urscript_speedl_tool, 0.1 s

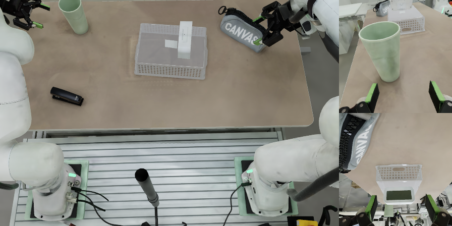R 304 897 642, -58 82 5, -9 0 -100, 82. L -488 984 776, 91 37 -16, -18 0 -98, 82. Camera 1085, 0 94 35, 100 0 0

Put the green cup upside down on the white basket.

speedl(in_tool([0.000, 0.000, 0.000, 0.00, 0.00, 0.00]), a=5) # right
rq_move(0) # right
speedl(in_tool([-0.052, -0.090, -0.015, 0.05, 0.81, -0.05]), a=5) # left
rq_move(0) # left
